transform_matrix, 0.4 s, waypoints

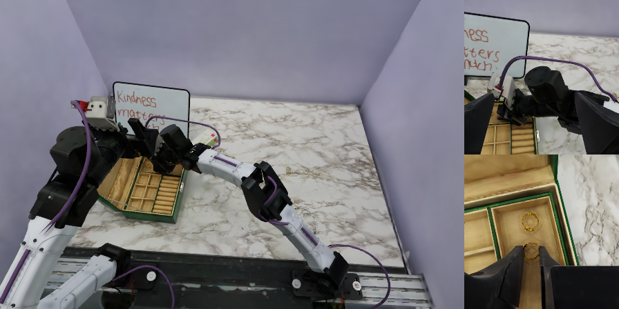R 362 264 58, 22 80 -56, 96 -27 -1, 19. L 274 231 364, 97 -21 -14, -18 -96 23, 87. Camera -159 -5 900, 57 0 -82, 4 -100 3
right matrix: 0.156 0.964 0.217 0.362 0.537 -0.268 0.800 0.264 0.829 -0.008 -0.559 0.058; gripper: 0.019
left matrix: 0.182 -0.178 0.967 0.274 0.197 -0.957 -0.213 0.231 0.963 0.230 -0.139 0.364; gripper: 0.087

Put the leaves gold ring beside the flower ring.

right matrix: 0.158 0.962 0.224 0.361 0.541 -0.274 0.795 0.263 0.826 -0.004 -0.563 0.058; gripper: 0.034
left matrix: 0.181 -0.178 0.967 0.274 0.197 -0.957 -0.213 0.231 0.963 0.229 -0.139 0.364
